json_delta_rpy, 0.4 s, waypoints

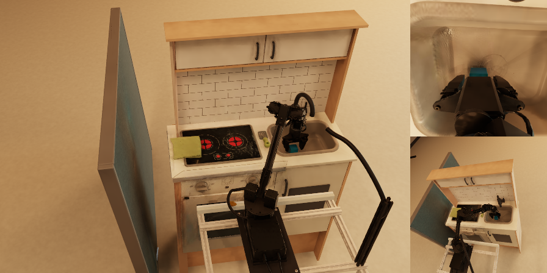R 329 -206 31, 0 -1 -100, 6 -100 1, 52. Camera -755 241 1094, 74 -7 -67, -10 -99 0

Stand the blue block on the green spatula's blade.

{"arm": {"position": {"x": -0.1, "y": 0.0, "z": -1.5}, "rotation": {"roll": 0.0, "pitch": 0.1, "yaw": 0.0}, "grip": 0.88}}
